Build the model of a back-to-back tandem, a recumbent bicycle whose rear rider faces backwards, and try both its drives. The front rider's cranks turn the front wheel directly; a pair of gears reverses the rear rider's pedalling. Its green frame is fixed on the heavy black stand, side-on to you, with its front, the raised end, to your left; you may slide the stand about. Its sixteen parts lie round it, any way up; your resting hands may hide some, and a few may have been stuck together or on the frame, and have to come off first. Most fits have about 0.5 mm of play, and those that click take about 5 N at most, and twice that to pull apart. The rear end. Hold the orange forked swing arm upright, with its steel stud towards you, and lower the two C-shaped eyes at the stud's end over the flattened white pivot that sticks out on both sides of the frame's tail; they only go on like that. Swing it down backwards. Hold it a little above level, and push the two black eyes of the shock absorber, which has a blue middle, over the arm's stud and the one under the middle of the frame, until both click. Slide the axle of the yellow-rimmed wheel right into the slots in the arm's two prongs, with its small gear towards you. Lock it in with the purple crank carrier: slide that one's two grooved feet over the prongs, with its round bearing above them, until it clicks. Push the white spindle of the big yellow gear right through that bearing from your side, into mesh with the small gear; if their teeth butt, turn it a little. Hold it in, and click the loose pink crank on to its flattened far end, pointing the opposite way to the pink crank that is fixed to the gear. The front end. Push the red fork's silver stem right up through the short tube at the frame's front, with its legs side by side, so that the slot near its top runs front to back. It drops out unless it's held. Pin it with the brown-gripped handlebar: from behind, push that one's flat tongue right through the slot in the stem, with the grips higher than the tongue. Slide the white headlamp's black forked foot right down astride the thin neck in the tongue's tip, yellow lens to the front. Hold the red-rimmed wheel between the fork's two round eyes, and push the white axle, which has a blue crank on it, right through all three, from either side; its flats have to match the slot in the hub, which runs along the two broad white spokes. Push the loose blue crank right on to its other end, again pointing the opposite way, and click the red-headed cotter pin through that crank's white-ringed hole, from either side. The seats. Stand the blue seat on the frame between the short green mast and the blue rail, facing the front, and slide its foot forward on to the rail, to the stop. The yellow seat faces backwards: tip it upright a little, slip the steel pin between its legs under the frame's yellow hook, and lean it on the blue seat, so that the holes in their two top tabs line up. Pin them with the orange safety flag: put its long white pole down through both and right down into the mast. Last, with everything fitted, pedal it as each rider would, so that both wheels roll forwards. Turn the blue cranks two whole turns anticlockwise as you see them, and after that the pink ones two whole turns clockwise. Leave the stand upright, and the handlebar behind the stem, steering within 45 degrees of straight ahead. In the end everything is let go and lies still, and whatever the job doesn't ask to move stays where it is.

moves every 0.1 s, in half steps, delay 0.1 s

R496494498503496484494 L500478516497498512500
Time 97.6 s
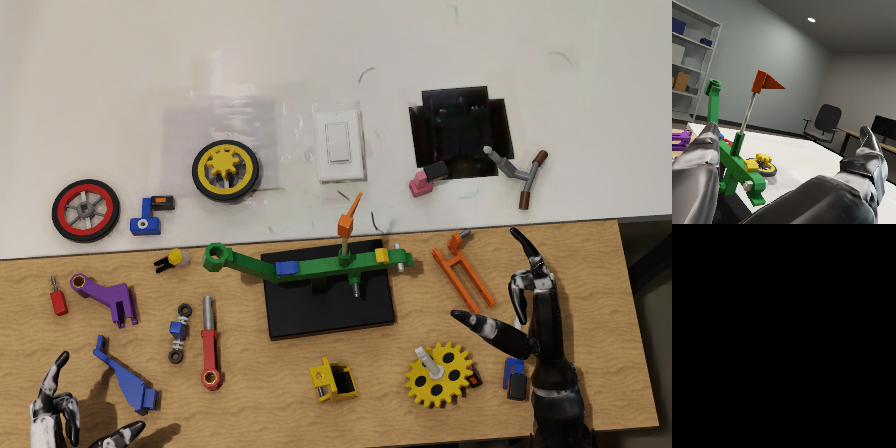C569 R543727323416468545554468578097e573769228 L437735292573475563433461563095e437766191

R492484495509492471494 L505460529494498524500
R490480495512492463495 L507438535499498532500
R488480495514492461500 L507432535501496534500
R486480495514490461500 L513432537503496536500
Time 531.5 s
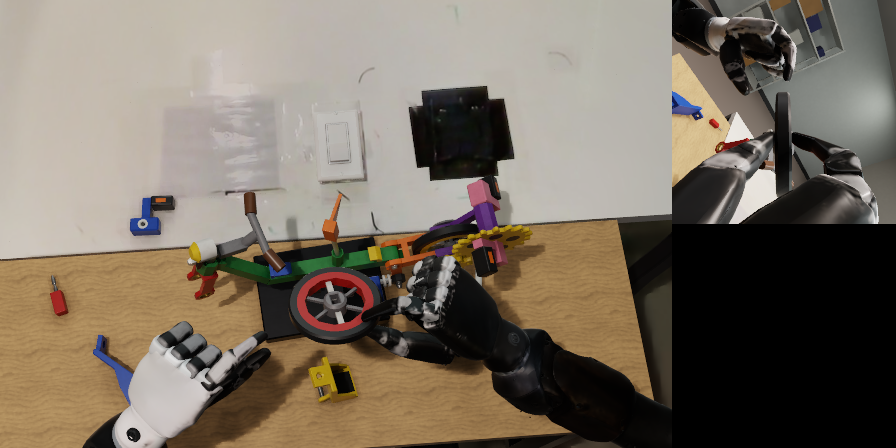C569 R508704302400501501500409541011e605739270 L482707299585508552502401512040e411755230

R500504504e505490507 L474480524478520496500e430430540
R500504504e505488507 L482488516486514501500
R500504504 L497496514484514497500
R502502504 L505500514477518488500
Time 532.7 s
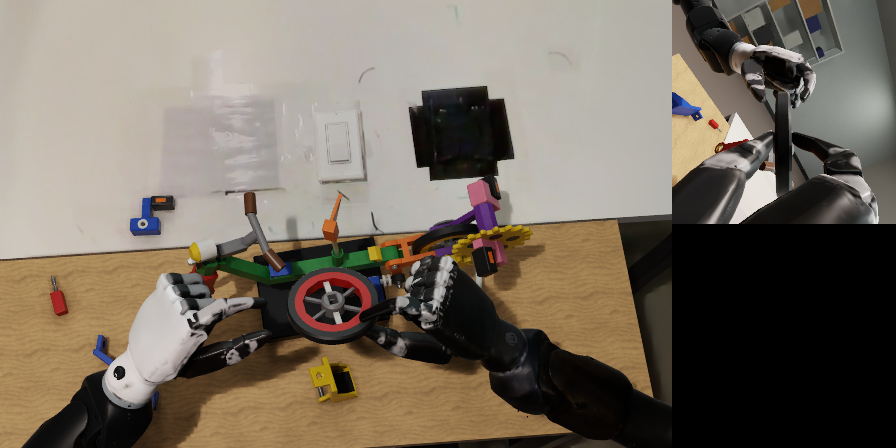C569 R508704302400501501500409540012e605738271 L483706304597507524497408540040e402742242

L498498504
L498498504
L496498504
hold
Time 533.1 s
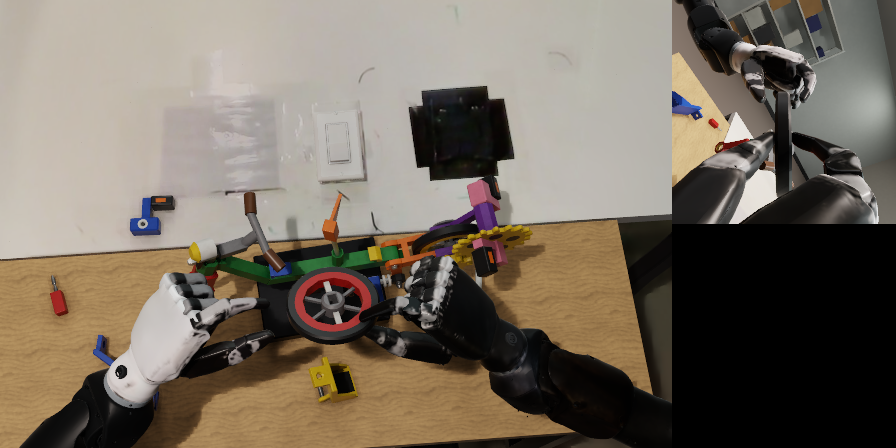C569 R507704302400501501499408540012e606738271 L483706304597507524497408540040e401741243

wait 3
L514500503
L526502506498500500500
L528500505
L528502501
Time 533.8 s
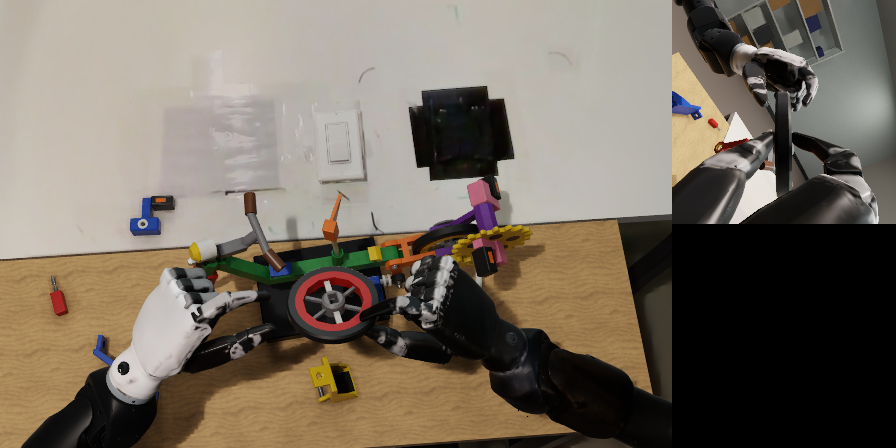C569 R508704302400501502500408540012e606737272 L484706306596507525496409541040e402742244

L524502500
L520502500e504494516
L520502500e502490518
L520502500
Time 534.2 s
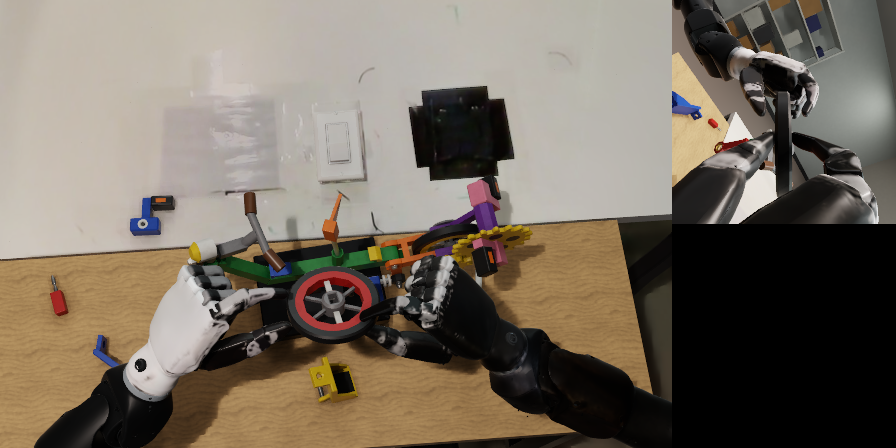C569 R508704302400501502500408540012e606737272 L488706307597507525496409541040e404742247

L518502502
L512500501
L508500499500502500463
L506502499500500500463
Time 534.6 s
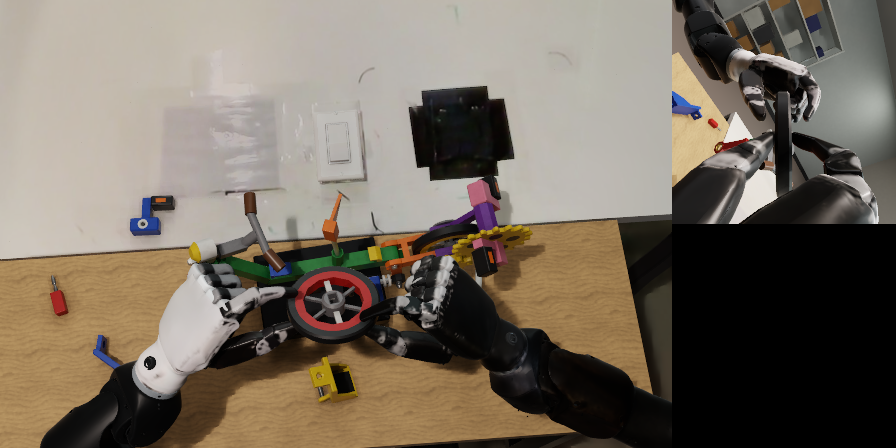C569 R508704302400501502500408540012e606737272 L491706307597507525497409541012e405742249

L504502498500500500494
L504502496500500500494
L504502496500500500494
L504502498
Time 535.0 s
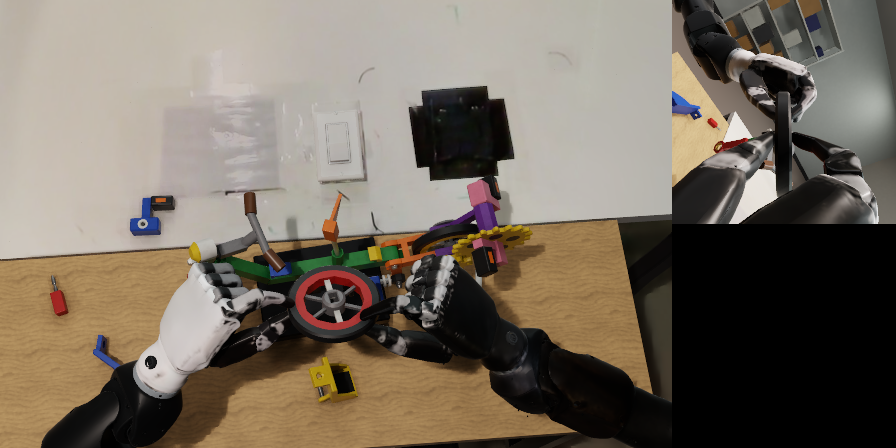C569 R508704303400501502500408540012e606737272 L491706307597507525496409541011e405742249

hold
hold
hold
R500500500500500500529 L474508494490498499494
R500500500500500500529 L449514489480494496494
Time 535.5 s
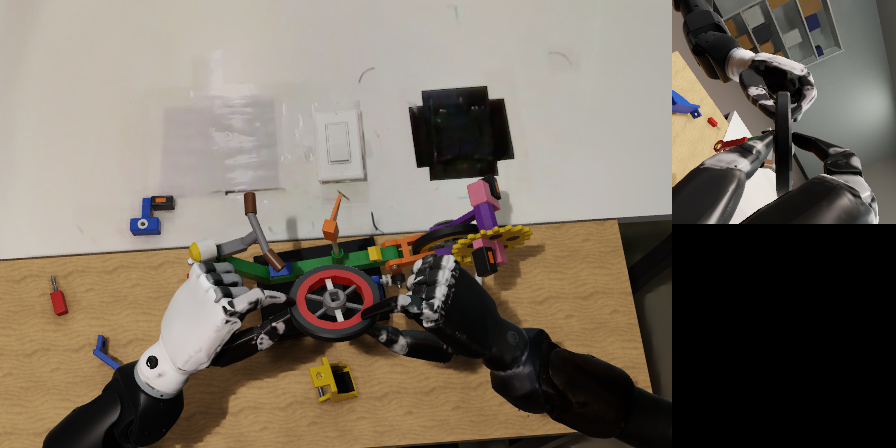C569 R508704303400501502500408540013e606737272 L491706307597507525496409542011e405742248

R500500500500500500515 L432522480471490493494
R500500500500500500505 L426526477467488493494
L452520481480492496494
L458520480480494496494
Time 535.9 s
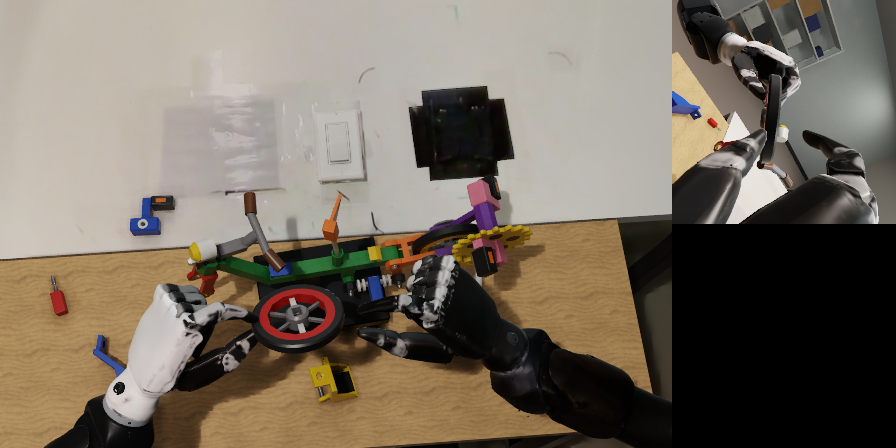C569 R508704302400501502500408540028e606737272 L479711303595508529489419558011e397741236

L450522473471494489494
R526500500 L446528473469492485494
R552500499 L446538479467492485494
R562506502505504490500e562452480 L444544493467492485494
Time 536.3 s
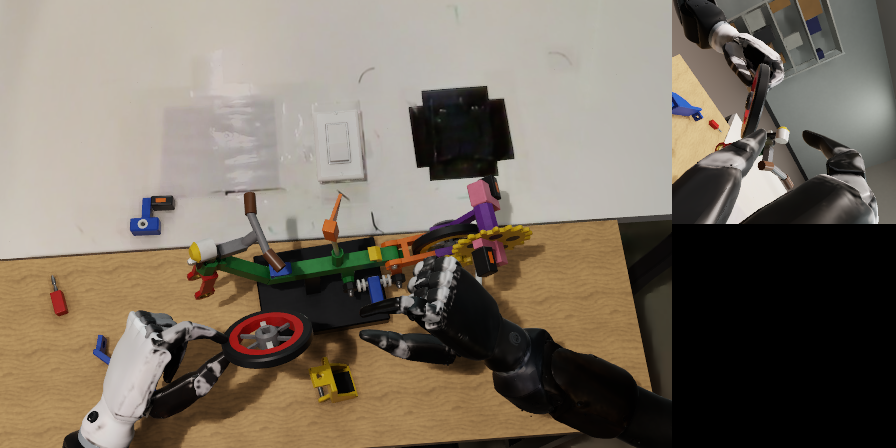C569 R511703302400501500500408540028e609735271 L471716299595504530480435573011e393739225

R558512503508510481500e566442480 L440550502469490487494
R538508504507508485500 L457534504481492492494
R526508500509506485505 L457534508482494496494
R522510500512508479505 L449538513481494492494
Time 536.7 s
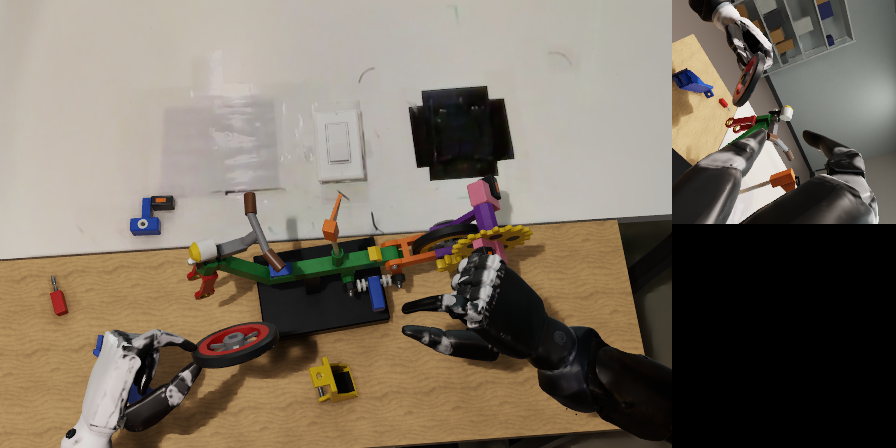C569 R519705303401509505494407536028e618728268 L464723299594503533473448581011e391738218

R522510500512510479500 L446544515478492494494e493492471
R524512500512510477500 L445546513478494496494e495492471
R522516500510508477500e531456489 L441544513478494494494
R522516500510508477500 L438542514478494496494
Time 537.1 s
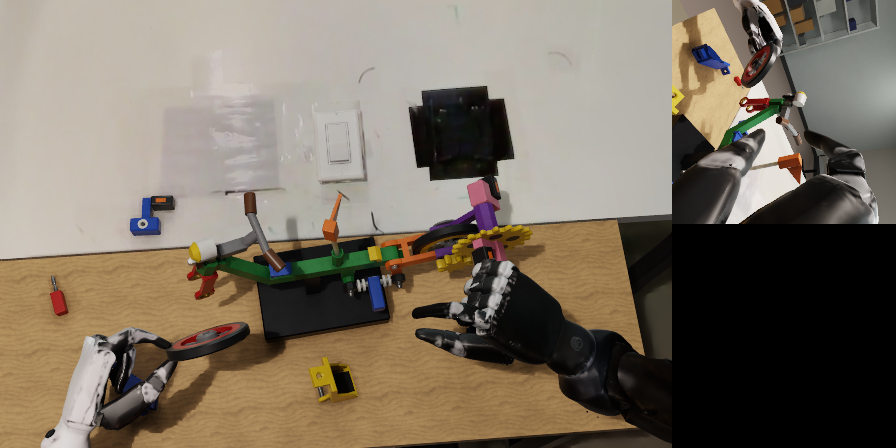C569 R523707303404523513481406529029e623721265 L453732302593503537467464587011e389735214

R520516500512508477505 L436540514478496496494
R520518500512508477505 L432538514480496494494
R518520502510508477500 L434536514480496494494e498498482
R520524502510508475500 L438538522481494492494e507510489
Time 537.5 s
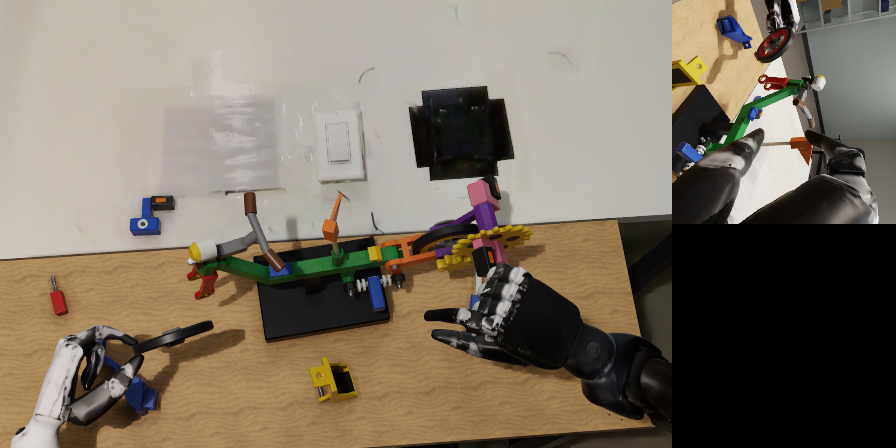C569 R527711303409536520468408523031e628715263 L442741305593506536465480592011e387733212

R520526502512508475500 L437536532483492486494
R518524502510508477500 L447534531485494487494
R520530502511508473505 L478526542491494489494
R524538502513510467505 L507522553497494490494e541556530
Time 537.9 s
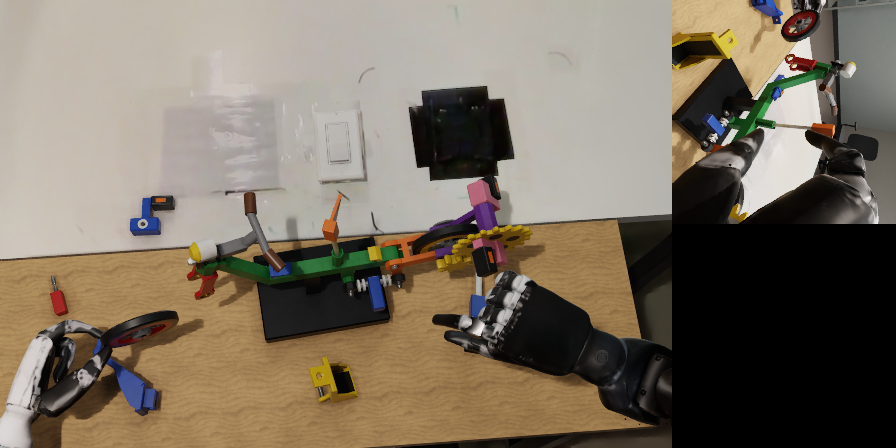C569 R529715303417548527455412518032e630710261 L432749310591504540460493591011e388735212

R526544504513510465505 L515508538501498492494e541552518
R526546504513510465500 L507498515503498494494
R526546506513510467505 L493492505
R526546504513508467500 L492494503
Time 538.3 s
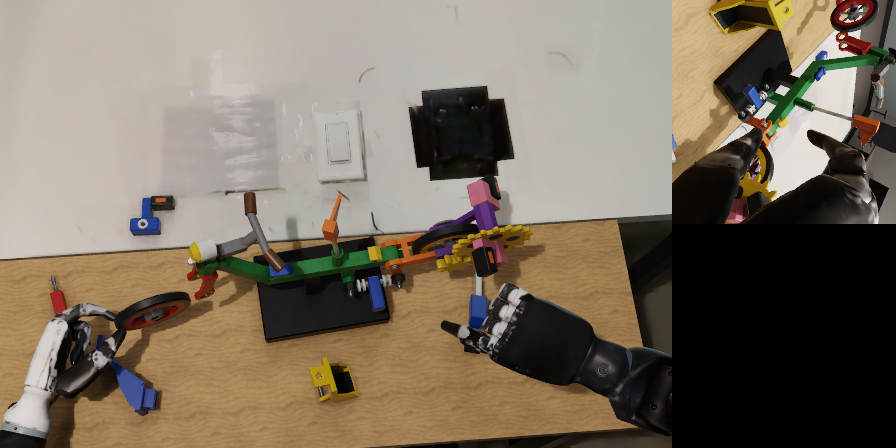C569 R535726305435565539434426513035e633706259 L435751315591499541459495591011e394742215

R526550504513508465505 L492496501e511512493
R524552504513508465500 L494496501e513516491
R520552504513506467505 L494494503
R518552502513506467500
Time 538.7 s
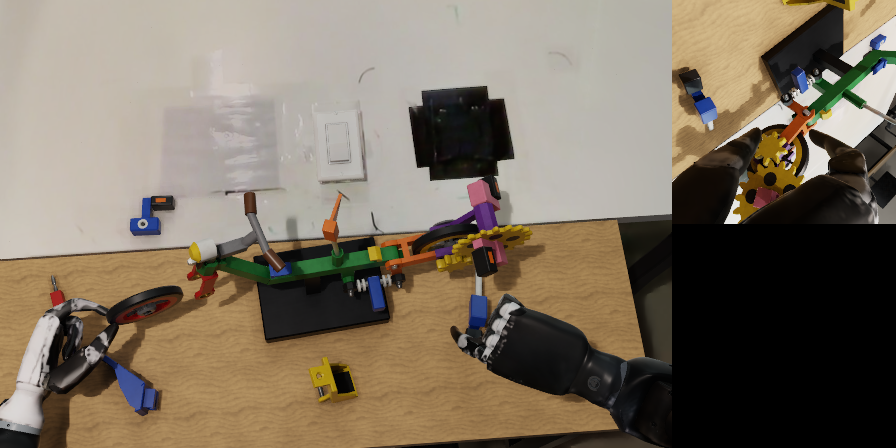C569 R540737306455575549418444511037e633705258 L433749316591499542458494591011e395743215

R514552501513506467505
R510550501513506467500
R506548501513504469500 Le517518492
R502546500515502469500 Le519520492
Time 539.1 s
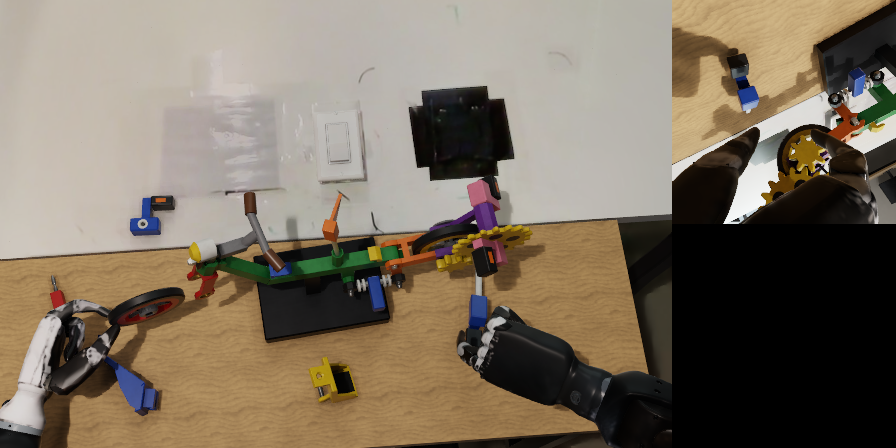C569 R544747307476577559408463511039e632707259 L434749315591499541459494591011e395744214

R498544502515502469500
R496542504515502471500
R492522499509500485500
R492520501509500487500
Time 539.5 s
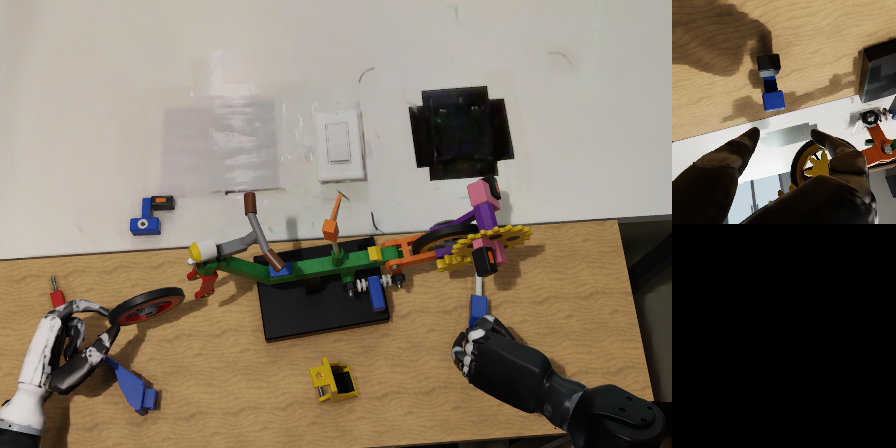C569 R545755309494573568402482511039e629713263 L433749316591499541459494591011e397746214

R497522508514502481500
R497526506512502483500 Le515514493
R496522504507502487500 Le517516494
R500518504505502488500
